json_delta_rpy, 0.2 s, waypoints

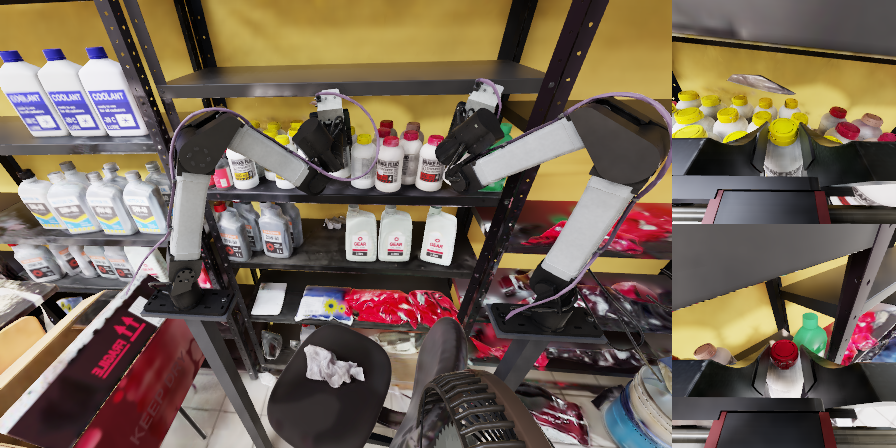R 357 -295 185, 80 -57 16, -55 -82 -17, 47. L 399 81 186, 95 8 31, 5 -99 9, 46. Camera -416 -8 443, 80 9 -59, 9 -100 -3

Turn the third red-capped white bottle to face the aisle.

{"right": {"position": {"x": 9.5, "y": 13.3, "z": -40.8}, "rotation": {"roll": -7.8, "pitch": 5.1, "yaw": 3.6}, "grip": 0.38}, "left": {"position": {"x": 2.7, "y": -10.1, "z": -46.0}, "rotation": {"roll": 4.2, "pitch": 1.5, "yaw": -2.0}, "grip": 0.32}}
